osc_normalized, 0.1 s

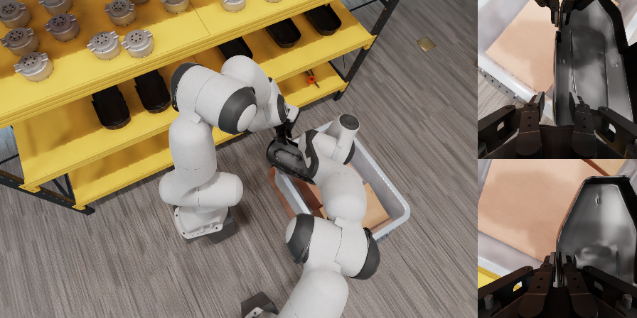R 520 251 25, -4 3 -100, -83 -55 2, 5. L 432 379 59, 24 -40 -88, -80 -60 5, 32. Camera 4 -4 1167, 16 33 -93, 90 -44 0

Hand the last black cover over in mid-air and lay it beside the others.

[0.000, 0.000, 0.000, 0.000, 0.000, 0.000, 1.00, 0.006, -0.006, -0.016, 0.000, 0.000, 0.000, 0.24]
